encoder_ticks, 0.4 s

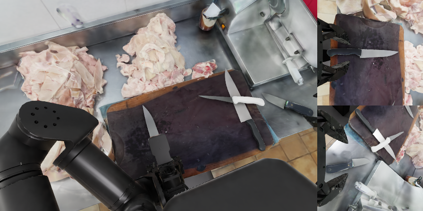R joints 58 -39 -56 -113 -14 23 64, 220 -546 99, 45 29 -85, 59 -80 4, 95. L joints -92 12 -140 -153 127 -61 85, 194 33 90, 32 -1 -95, -1 -100 1, 56. Camera 169 56 807, 31 -10 -95, -31 -95 0
2703,1604,1415,763,1892,2311,2779,95,997,2190,450,312,3494,1355,3013,56

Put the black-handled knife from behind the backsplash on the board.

2861,1371,1444,962,1830,2167,2716,95,997,2190,450,312,3494,1355,3013,56
